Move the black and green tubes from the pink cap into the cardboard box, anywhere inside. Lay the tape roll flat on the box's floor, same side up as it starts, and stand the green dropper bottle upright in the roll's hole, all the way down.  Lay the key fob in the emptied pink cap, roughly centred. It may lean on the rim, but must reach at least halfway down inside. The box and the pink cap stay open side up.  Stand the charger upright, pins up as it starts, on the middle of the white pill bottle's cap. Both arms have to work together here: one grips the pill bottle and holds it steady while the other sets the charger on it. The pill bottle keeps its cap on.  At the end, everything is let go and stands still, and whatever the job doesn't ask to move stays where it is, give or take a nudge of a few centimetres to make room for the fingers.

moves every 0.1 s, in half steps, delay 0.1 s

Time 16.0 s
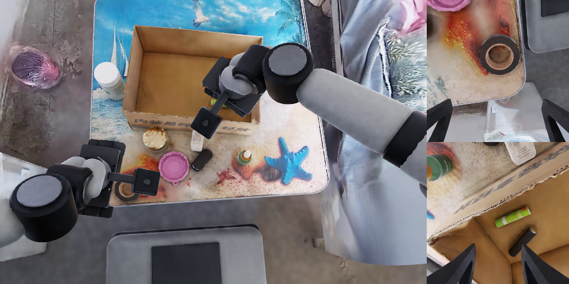C575 R519653305502600503412500547047e576566246 L460666269500600500489500401088e400571223

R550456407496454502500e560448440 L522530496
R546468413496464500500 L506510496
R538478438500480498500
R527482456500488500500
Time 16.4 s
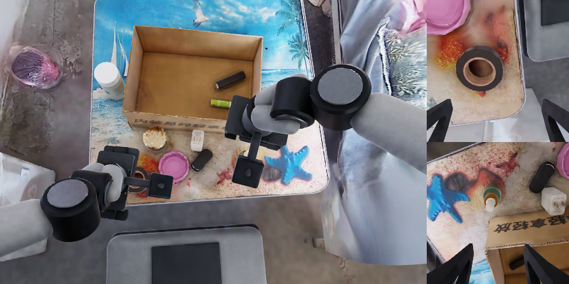C575 R526647287499600500402499521049e586557237 L462670268500600499489499401088e402576226

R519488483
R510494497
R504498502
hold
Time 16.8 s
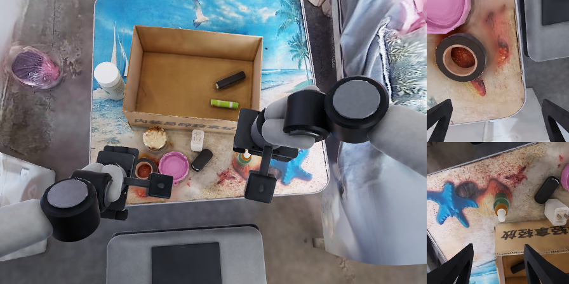C575 R528646284499600500402499519049e588554234 L461670268499600499489499401088e402576226

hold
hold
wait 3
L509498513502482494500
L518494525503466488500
